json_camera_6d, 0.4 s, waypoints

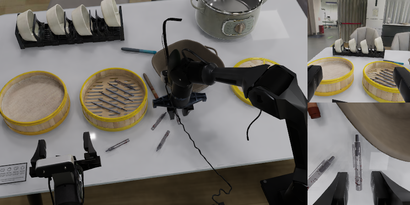R 78 35 1144, -2 52 85, 98 -15 12, 24. L -216 96 879, -19 -80 57, 98 -15 11, 90. Camera 966, 1 -60 -80
{"right": {"position": [0.078, 0.035, 1.144], "rotation": [-0.186, -0.840, 0.510, 0.982, -0.146, 0.117], "gripper": 0.024}, "left": {"position": [-0.216, 0.096, 0.879], "rotation": [0.000, -0.577, -0.817, 0.982, -0.154, 0.108], "gripper": 0.090}}

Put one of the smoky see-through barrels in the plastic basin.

{"right": {"position": [0.076, 0.044, 1.156], "rotation": [-0.199, -0.827, 0.525, 0.980, -0.166, 0.110], "gripper": 0.025}, "left": {"position": [-0.216, 0.096, 0.879], "rotation": [-0.003, -0.577, -0.817, 0.982, -0.155, 0.106], "gripper": 0.090}}
